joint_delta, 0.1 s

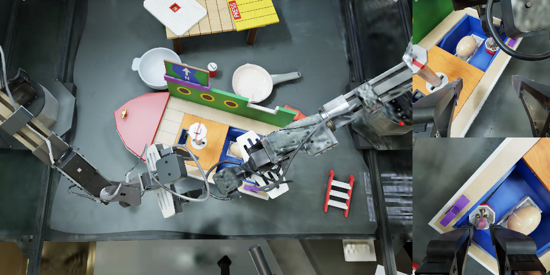R joints 23 16 14 0 59 -3, -164 -110 65, 0 0 -100, 89 46 0, 20. L joints -41 15 27 81 47 -119, -178 31 114, 26 -81 -53, -95 -31 0, 62. Camera -313 20 825, 30 -1 -95, 0 -100 1

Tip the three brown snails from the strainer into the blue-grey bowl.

R500511503499488502499 L500500500500500500501
